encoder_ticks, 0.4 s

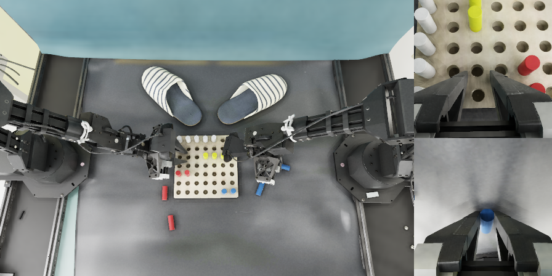R joints -5 19 26 5 74 6, 5 -199 13, -13 -48 -87, 97 -24 -1, 12. L joints 5 5 56 11 -17 -7, 21 88 29, 1 -71 -71, -100 -1 0, 22. Camera -156 2 783, 30 2 -95, 2 -100 -1
1995,2270,2339,2106,2894,2119,12,2102,2109,2681,2172,1860,1967,22

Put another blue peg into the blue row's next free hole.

1995,2020,2430,2159,2764,2063,0,2100,2113,2689,2159,1866,1973,22
